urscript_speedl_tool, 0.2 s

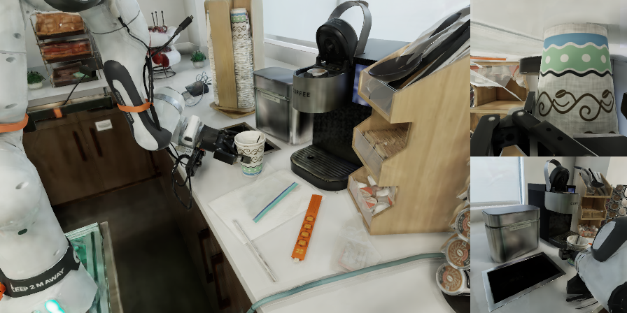R 14 433 768, 93 34 -14, 15 -1 99, 88. Camera 500, -4 50 87, 100 9 0

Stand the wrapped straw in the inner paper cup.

speedl(in_tool([-0.019, -0.001, -0.168, 0.00, 0.00, 0.00]), a=5)
rq_move(0)
